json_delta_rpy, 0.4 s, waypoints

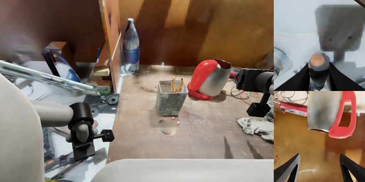R 431 -326 258, 82 -17 -54, 17 98 -6, 62. L 254 265 14, -10 19 -98, -91 -42 1, 27. Base. Camera 66 61 567, 70 0 -72, 0 -100 0

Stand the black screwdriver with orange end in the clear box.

{"right": {"rotation": {"roll": 0.0, "pitch": -0.1, "yaw": -0.1}, "grip": 0.70}, "left": {"position": {"x": 78.2, "y": -95.7, "z": 92.8}, "rotation": {"roll": -14.2, "pitch": -3.7, "yaw": -2.6}, "grip": 0.00}, "base": {"forward": 0.0, "left": 0.0, "turn_left": -0.1}}
